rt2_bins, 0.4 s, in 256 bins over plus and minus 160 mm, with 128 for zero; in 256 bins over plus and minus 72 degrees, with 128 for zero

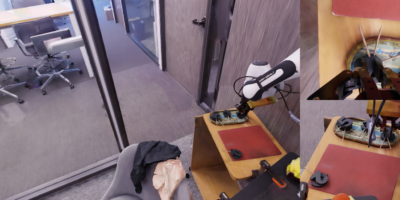R 516 -354 32, 0 0 -100, 31 95 0, 18. Camera 64 439 839, 71 -31 -64, -47 -88 -10

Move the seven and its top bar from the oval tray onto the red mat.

0 84 135 142 128 128 108 255
